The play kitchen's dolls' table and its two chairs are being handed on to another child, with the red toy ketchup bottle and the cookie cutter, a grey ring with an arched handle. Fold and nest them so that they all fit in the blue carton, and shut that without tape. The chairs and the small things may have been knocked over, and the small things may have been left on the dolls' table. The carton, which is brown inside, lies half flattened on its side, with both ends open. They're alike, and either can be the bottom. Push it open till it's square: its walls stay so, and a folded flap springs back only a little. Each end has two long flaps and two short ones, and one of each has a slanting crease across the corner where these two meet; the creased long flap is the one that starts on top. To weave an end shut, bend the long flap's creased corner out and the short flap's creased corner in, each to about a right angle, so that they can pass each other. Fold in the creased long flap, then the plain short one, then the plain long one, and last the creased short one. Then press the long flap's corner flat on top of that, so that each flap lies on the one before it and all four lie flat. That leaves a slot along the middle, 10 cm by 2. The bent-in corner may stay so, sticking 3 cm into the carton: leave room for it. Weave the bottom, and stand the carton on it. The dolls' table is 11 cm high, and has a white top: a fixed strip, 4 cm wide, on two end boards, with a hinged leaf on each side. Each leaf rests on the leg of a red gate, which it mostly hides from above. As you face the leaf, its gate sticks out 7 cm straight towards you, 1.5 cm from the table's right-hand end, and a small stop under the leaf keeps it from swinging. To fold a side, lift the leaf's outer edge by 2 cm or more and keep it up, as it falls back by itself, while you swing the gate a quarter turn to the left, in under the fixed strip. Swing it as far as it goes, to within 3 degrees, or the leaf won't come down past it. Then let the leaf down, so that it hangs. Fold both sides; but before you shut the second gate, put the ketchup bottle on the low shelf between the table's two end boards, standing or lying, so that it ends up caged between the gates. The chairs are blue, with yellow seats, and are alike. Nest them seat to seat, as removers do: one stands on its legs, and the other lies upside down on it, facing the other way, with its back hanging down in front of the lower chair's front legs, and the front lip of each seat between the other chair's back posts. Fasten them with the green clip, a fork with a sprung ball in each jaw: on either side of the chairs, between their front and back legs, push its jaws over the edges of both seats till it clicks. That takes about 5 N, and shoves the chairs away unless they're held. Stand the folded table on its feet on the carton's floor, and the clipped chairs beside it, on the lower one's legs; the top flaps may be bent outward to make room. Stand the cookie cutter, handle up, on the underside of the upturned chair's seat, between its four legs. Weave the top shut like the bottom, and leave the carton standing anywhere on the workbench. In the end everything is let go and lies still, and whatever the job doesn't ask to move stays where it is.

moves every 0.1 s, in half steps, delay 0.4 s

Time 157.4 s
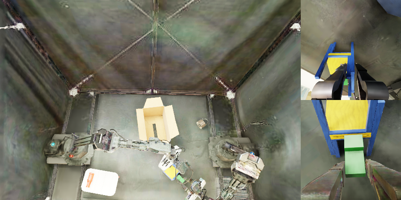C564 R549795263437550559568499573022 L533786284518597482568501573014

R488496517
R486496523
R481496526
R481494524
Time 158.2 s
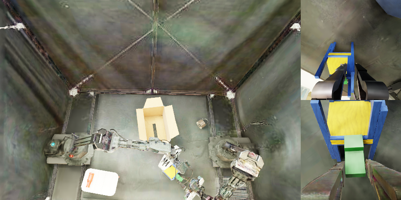C564 R547795264435551557566500575022 L533786284518597482569501573014

R486496523 L502500498
R486496523
R485494525
R485496525
R486496523
R486494523 L502500498
R484496522 L502500498
R485496525502506500490 L502500496
R485496525
R485494527 L504500498
R481494528
R479492532502506500490
R479490532502506500490
R479490532502506500490
R481492532502508502490 L504498496
R481492532502508502490 L504500496
R490494517 L502502496
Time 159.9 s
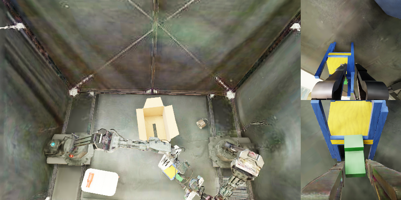C564 R546795264435551556565500576022 L533786285517597482569501572013

R490494517 L503500494
R490494515 L502502496
R491494513 L503502494
R490494515 L503500494
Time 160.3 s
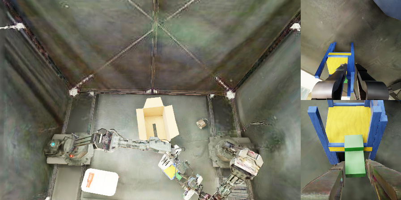C564 R545795266436551557566500575022 L533786285517597482569501572014

R490494515 L503502494
R491494513 L503500492
R490494515 L503500494
R490494515 L503500494
R490494515 L503500494
R490494515 L503500494
R490494515 L503498494
R490494515 L503500492
R491494513 L503502492
R490494515 L503500494
R492494515 L501500492
R490494515 L503500494
R492494515 L503500492
R492494515 L503500494
R490494515502504500519 L503500494498500498539
R491494513502502500519 L503500494498500498539
R502496500500500500516 L496478500500500500530
R519502472498494500500 L487456509500500502510
R535490455498492500500 L484432514
R546480449498494498500 L482412514
R539474454494496495500 L469418491502506496500
R528472461490496495500 L457434467504510498500
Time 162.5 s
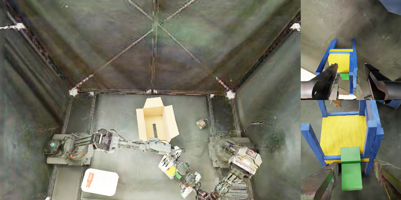C564 R543794270437550560569499572040 L533786283517597482569501572051

R521474468489498493500 L447450448506514501500
R515484473492496495500 L458466459504512502500
R513484475491496493500 L455470465504510502500
R508480477487496491500 L449470466504510502500
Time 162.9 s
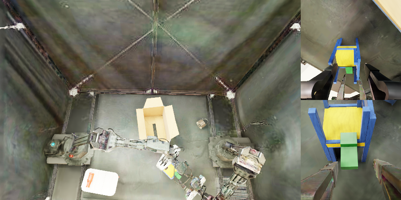C564 R549791266438551559568498573040 L529777283516597482570502571051

R508476479485496488500 L440468459506514503500
R506484481489498493500 L453472467504512500500
R502486484487498491500 L451474469504512500500
R499484488483498488500 L443476472506512503500
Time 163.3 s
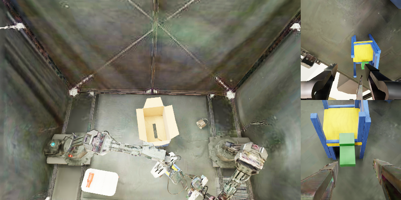C564 R550787265440556557568498573040 L521773273513598483576502565051

R497478490481500486500 L435472467506514503500
R497486486485498490500 L449478472504510502500
R497486486485498490500 L446480476506510503500
R498486484483498488500 L438480477506512503500
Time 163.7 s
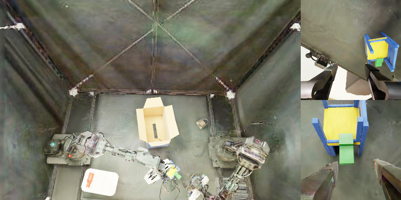C564 R551784265443562554568498573040 L513771266510598484581502559051

R497484488481498486500 L426478474508514503500
R496488485485498490500 L444480480504512500500
R496488483485498490500 L444482482506512501500
R496486481483496488500 L435486487506512503500
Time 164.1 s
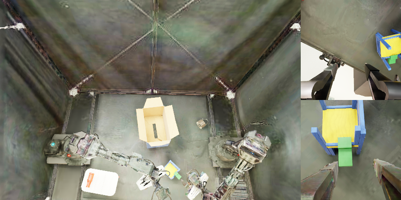C564 R550781266449570550569498573040 L503768259507599486585502553051

R494484483481498486500 L423484482508516503500
R496488483485498490500 L441488486506512503500
R496488483485498490500 L441490492506512503500
R496488481483496488500 L432492497508512503500
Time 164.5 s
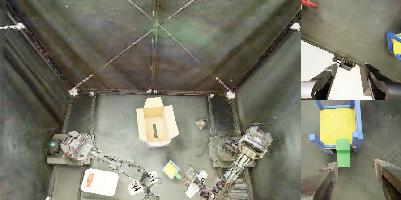C564 R550779268455577545569498572040 L493766254505599488589501546051

R492486483479498488500 L420490494508516503500
R492488483483498492500 L438490493506512501500
R492490483485498492500 L438496499506512503500
R492490481483496490500 L431496505508514503500
